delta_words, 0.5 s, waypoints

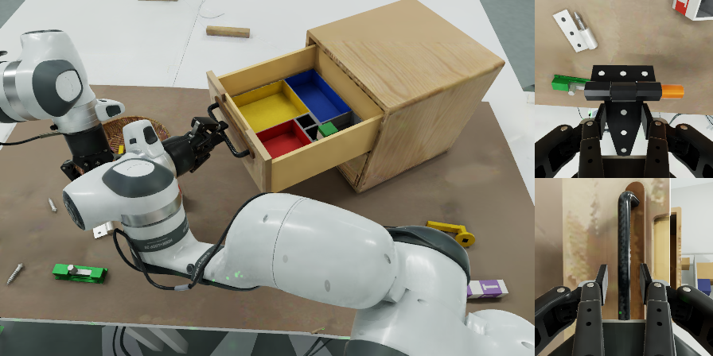R -105 586 532, 56 32 76, 31 -94 16, 34. L -358 680 430, 9 91 -40, 99 -5 12, 43. Camera 862, 0 82 57, 100 0 0

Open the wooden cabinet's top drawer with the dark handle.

R left 20 up 17 near 73 tipnear 6 tipleft 1 close 1 L right 49 up 79 away 43 tipaway 12 cw 18 tipright 7 close 10
